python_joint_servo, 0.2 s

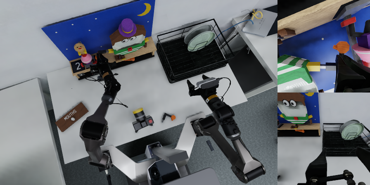R joints 5 29 -31 -9 35 10, 218 -292 267, 88 -1 -47, 0 -100 2, 75. L joints -31 110 -71 -60 -43 -113, 523 139 228, 99 10 -14, -4 93 38, 10. Camera 23 72 1080, 26 -8 -96, -32 -95 0
right.servo_j([0.091, 0.500, -0.549, -0.162, 0.605, 0.169])
right.gripper.move(0.075)
left.servo_j([-0.537, 1.928, -1.244, -1.039, -0.749, -1.971])
left.gripper.move(0.010)

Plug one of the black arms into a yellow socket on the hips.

left.servo_j([-0.551, 1.943, -1.261, -1.055, -0.757, -1.959])
left.gripper.move(0.000)
